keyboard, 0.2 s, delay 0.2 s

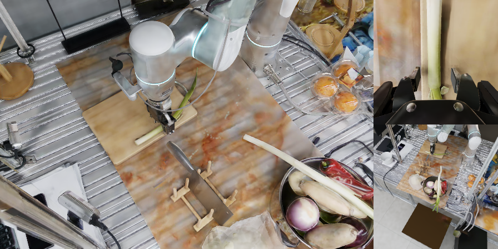R -61 954 481, 0 100 0, -62 0 79, 50. Camera 990, 2 89 45, 100 -2 0

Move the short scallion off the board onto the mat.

> x41
